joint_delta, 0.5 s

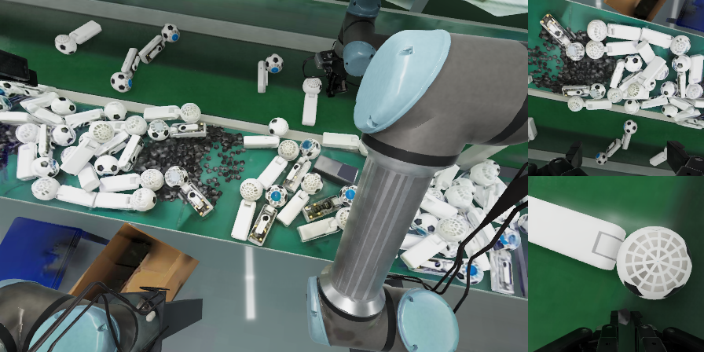R joints 80 -53 88 -126 -90 71, 689 -285 18, 0 1 -100, 99 17 0, 16. L joints 72 -126 111 -102 -82 -17, 373 361 434, 48 0 -88, -1 100 -1, 88. Camera 69 -2 760, 39 -5 -92, -5 -100 3

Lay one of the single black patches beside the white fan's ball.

R500503500499500501484
